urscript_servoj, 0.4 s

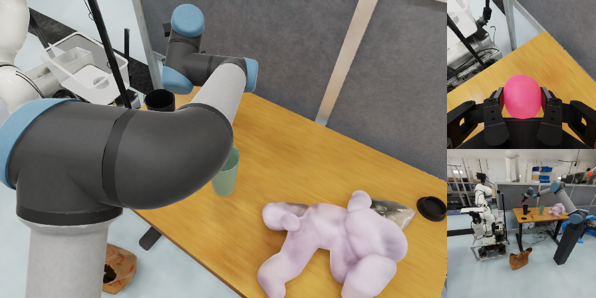R joints -156 -41 64 -140 -75 -26, 724 541 170, 30 42 -85, 80 -59 -1, 45. Camera 164 -8 760, 49 35 -80, 57 -82 -1
servoj([-2.7221, -0.7202, 1.1122, -2.4489, -1.3041, -0.4472])
rq_move(119)

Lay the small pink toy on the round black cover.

servoj([-2.6216, -0.9314, 1.2981, -2.4826, -1.4710, -0.1666])
rq_move(239)
